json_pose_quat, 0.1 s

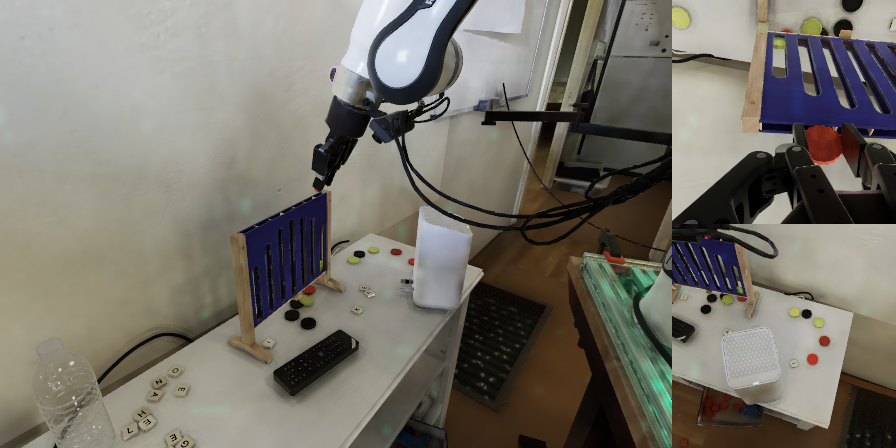R 601 -77 287, 39 -4 -92, 11 99 0, 31. Camera 336 571 515, 31 -85 -42, -94 -35 0
{"arm": {"position": [0.601, -0.077, 0.287], "rotation": [0.198, 0.054, 0.979, -0.009], "gripper": 0.031}}

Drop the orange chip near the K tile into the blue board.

{"arm": {"position": [0.608, -0.072, 0.279], "rotation": [0.219, 0.079, 0.972, -0.018], "gripper": 0.000}}
